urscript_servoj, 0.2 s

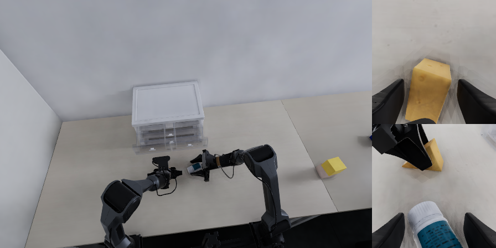R joints 8 128 -54 -79 -59 22, 320 -19 29, 9 89 -44, 99 -10 -1, 60. L joints -45 106 -43 68 21 -102, 314 121 29, 51 1 -86, -1 -100 -1, 54. Camera -109 37 1043, 57 -4 -82, -10 -99 -2
servoj([0.1419, 2.2356, -0.9350, -1.3846, -1.0378, 0.3826]) # right
rq_move(99) # right
servoj([-0.7812, 1.8489, -0.7533, 1.1795, 0.3705, -1.7766]) # left
rq_move(116) # left

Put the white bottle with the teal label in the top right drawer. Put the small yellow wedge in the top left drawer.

servoj([0.1419, 2.2466, -0.9393, -1.3890, -1.0306, 0.3868]) # right
rq_move(121) # right
servoj([-0.7806, 1.8489, -0.7533, 1.1811, 0.3702, -1.7780]) # left
rq_move(138) # left
